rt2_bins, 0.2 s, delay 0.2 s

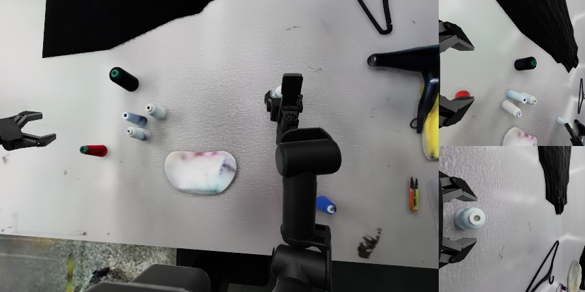R 514 -290 81, 69 -3 -72, -5 -100 -1, 70. L 404 467 193, 38 -46 -80, -77 -63 0, 83. Camera 296 -200 792, 7 16 -98, 1 -99 -16

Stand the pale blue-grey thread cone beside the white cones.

0 129 128 128 128 129 129 191 128 128 128 128 128 128 54
